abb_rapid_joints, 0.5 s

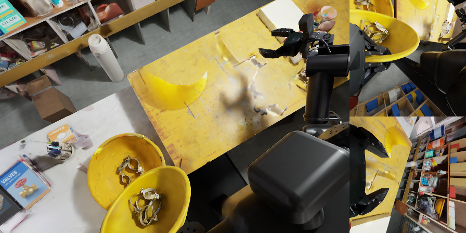R joints -5 -21 -33 -116 20 53 75, 481 -452 363, 76 30 -58, 37 -93 2, 103. L joints -26 147 -83 -131 36 -47 -61, 22 336 444, -28 -62 -73, -96 13 25, 18. Camera 199 179 1153, 22 -14 -97, -51 -86 0
T_ROB_R: MoveAbsJ [-5.2,-20.9,-33.2,-115.7,20.1,52.9,75.1], vmax, fine, tool0;
T_ROB_R: g_MoveTo 103.0;
T_ROB_L: MoveAbsJ [-26.3,147.3,-83.0,-130.6,36.4,-47.4,-60.5], vmax, fine, tool0;
T_ROB_L: g_MoveTo 18.5;

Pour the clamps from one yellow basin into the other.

T_ROB_L: MoveAbsJ [-9.6,149.9,-62.7,-136.4,70.8,-30.4,-66.7], vmax, fine, tool0;
T_ROB_L: g_MoveTo 0.0;
